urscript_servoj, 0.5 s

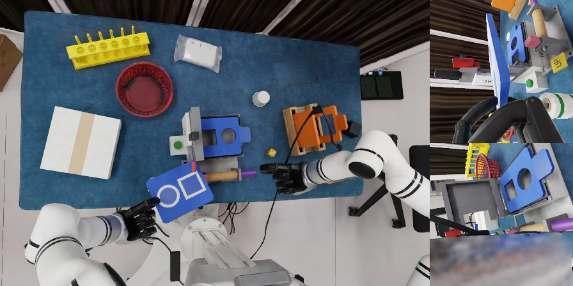R joints 78 -68 41 -78 118 83 -40, 326 -76 202, 33 79 -51, -23 -46 -86, 32, tips -11 96 120, -29 122 146, -26 72 85, -38 80 64, -56 81 57. L joints -90 -51 55 -106 138 52 136, 249 207 192, 76 -59 -27, -34 0 -94, 8, tips 19 99 104, 47 114 133, 41 79 83, 54 82 67, 68 86 54. Camera 348 258 949, 6 -25 -97, 0 -97 25
servoj([1.3557, -1.1878, 0.7169, -1.3529, 2.0662, 1.4467, -0.6960]) # right
rq_move(171) # right
set_thumb([-0.011, 0.096, 0.120]) # right
set_index([-0.029, 0.122, 0.146]) # right
set_middle([-0.026, 0.072, 0.085]) # right
set_ring([-0.038, 0.080, 0.064]) # right
set_little([-0.056, 0.081, 0.057]) # right
servoj([-1.5786, -0.8975, 0.9634, -1.8472, 2.4152, 0.9136, 2.3679]) # left
rq_move(233) # left
set_thumb([0.019, 0.099, 0.104]) # left
set_index([0.047, 0.114, 0.133]) # left
set_middle([0.041, 0.079, 0.083]) # left
set_ring([0.054, 0.082, 0.067]) # left
set_little([0.068, 0.086, 0.054]) # left

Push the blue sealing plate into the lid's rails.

servoj([1.1351, -1.2392, 0.8050, -1.5557, 2.1082, 1.1939, -0.6331]) # right
rq_move(155) # right
servoj([-1.7178, -0.9642, 0.9594, -1.7840, 2.4663, 0.9836, 2.2436]) # left
rq_move(255) # left
